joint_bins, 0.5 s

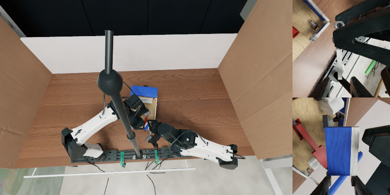R joints 70 28 36 -41 26 -104, 142 -79 235, 67 56 -48, 2 64 77, 29. L joints -52 81 80 -72 27 -4, 118 -26 237, -21 -48 -85, -74 -50 46, 26. Camera -149 -35 1010, 51 -3 -86, -5 -100 0

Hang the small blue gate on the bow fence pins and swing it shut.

128 128 128 128 128 127 0 120 130 113 148 126 120 66
